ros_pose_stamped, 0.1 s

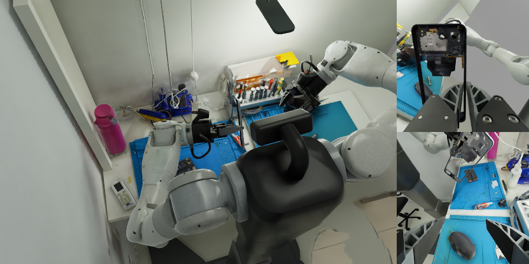R 340 -247 213, -21 73 -66, 97 6 -24, 73. L 292 -34 250, -22 -97 10, -66 22 72, 4. Camera -252 271 1168, 52 -15 -84, -28 -96 0
right_pose: {position: {x: 0.3395, y: -0.2470, z: 0.2132}, orientation: {x: -0.656, y: -0.630, z: -0.194, w: 0.367}}
right_gripper: {position: 0.0734}
left_pose: {position: {x: 0.2925, y: -0.0336, z: 0.2496}, orientation: {x: 0.591, y: -0.318, z: 0.200, w: 0.714}}
left_gripper: {position: 0.0037}

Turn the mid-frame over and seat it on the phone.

right_pose: {position: {x: 0.3259, y: -0.2149, z: 0.2039}, orientation: {x: -0.642, y: -0.603, z: -0.221, w: 0.419}}
right_gripper: {position: 0.0739}
left_pose: {position: {x: 0.2925, y: -0.0336, z: 0.2496}, orientation: {x: 0.591, y: -0.319, z: 0.200, w: 0.713}}
left_gripper: {position: 0.0000}
